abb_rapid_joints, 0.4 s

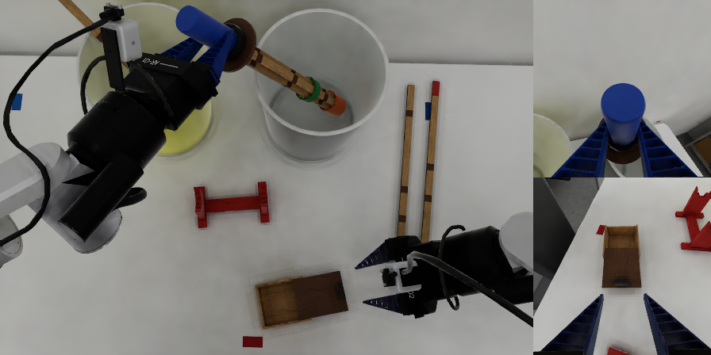R joints -41 -76 70 -96 45 -48 -19, 240 -177 83, -16 75 -64, 98 20 -1, 55. L joints -45 58 -38 -121 14 37 6, 535 52 370, 83 -53 -18, -39 -78 49, 35. Camera 183 -17 1034, 24 0 -97, 1 -100 0
T_ROB_R: MoveAbsJ [-41.0,-76.2,70.4,-96.4,45.2,-48.2,-19.3], vmax, fine, tool0;
T_ROB_R: g_MoveTo 54.6;
T_ROB_L: MoveAbsJ [-45.1,58.2,-38.5,-120.5,14.5,36.8,5.6], vmax, fine, tool0;
T_ROB_L: g_MoveTo 34.6;

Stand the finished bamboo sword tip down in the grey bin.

T_ROB_R: g_MoveTo 54.8;
T_ROB_L: MoveAbsJ [-43.4,53.7,-39.9,-118.1,10.0,36.4,6.5], vmax, fine, tool0;
T_ROB_L: g_MoveTo 20.4;
